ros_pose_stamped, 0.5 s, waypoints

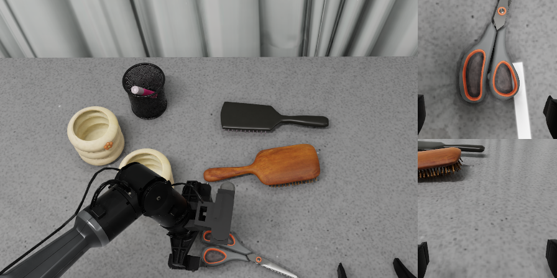R 171 -296 41, 94 10 -33, 10 -99 0, 100. L 226 11 82, -2 -36 -93, -99 15 -4, 99. Camera -1 -4 861, 48 1 -88, 0 -100 -1
right_pose: {position: {x: 0.1715, y: -0.2960, z: 0.0410}, orientation: {x: -0.814, y: -0.042, z: -0.578, w: 0.030}}
right_gripper: {position: 0.0998}
left_pose: {position: {x: 0.2261, y: 0.0109, z: 0.0820}, orientation: {x: 0.637, y: -0.748, z: 0.135, w: 0.127}}
left_gripper: {position: 0.0991}

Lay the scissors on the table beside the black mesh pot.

right_pose: {position: {x: 0.1715, y: -0.2961, z: 0.0411}, orientation: {x: -0.814, y: -0.042, z: -0.578, w: 0.030}}
left_pose: {position: {x: 0.2217, y: -0.0102, z: 0.0150}, orientation: {x: 0.637, y: -0.752, z: 0.107, w: 0.132}}
left_gripper: {position: 0.0998}
